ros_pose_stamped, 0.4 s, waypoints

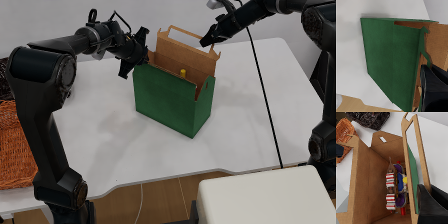R 434 -118 272, 22 67 -71, 68 -63 -38, 5. L 380 78 279, 43 -40 -81, 60 -55 58, 2. Camera -399 157 989, 63 -12 -77, -19 -98 0
right_pose: {position: {x: 0.4338, y: -0.1185, z: 0.2723}, orientation: {x: -0.872, y: -0.309, z: -0.231, w: 0.301}}
right_gripper: {position: 0.0049}
left_pose: {position: {x: 0.3800, y: 0.0783, z: 0.2794}, orientation: {x: 0.872, y: 0.381, z: 0.122, w: 0.282}}
left_gripper: {position: 0.0024}

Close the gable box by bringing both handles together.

right_pose: {position: {x: 0.4024, y: -0.0896, z: 0.2734}, orientation: {x: -0.873, y: -0.306, z: -0.233, w: 0.300}}
right_gripper: {position: 0.0000}
left_pose: {position: {x: 0.4056, y: 0.0515, z: 0.2697}, orientation: {x: 0.885, y: 0.387, z: 0.101, w: 0.240}}
left_gripper: {position: 0.0000}
